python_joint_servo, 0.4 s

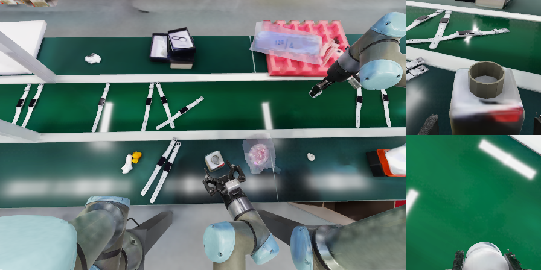R joints 72 -65 97 -123 -90 -49, 626 -437 88, 0 0 -100, -52 85 0, 40. L joints -5 -73 128 -110 -41 48, 308 21 58, 79 31 -53, 37 -93 0, 88. Camera 221 80 707, 32 -1 -95, -2 -100 0
right.servo_j([1.256, -1.128, 1.686, -2.145, -1.577, -0.852])
right.gripper.move(0.040)
left.servo_j([-0.085, -1.266, 2.233, -1.927, -0.717, 0.829])
left.gripper.move(0.088)

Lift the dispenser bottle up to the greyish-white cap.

right.gripper.move(0.000)
left.servo_j([-0.051, -1.242, 2.252, -2.002, -0.698, 0.873])
left.gripper.move(0.047)
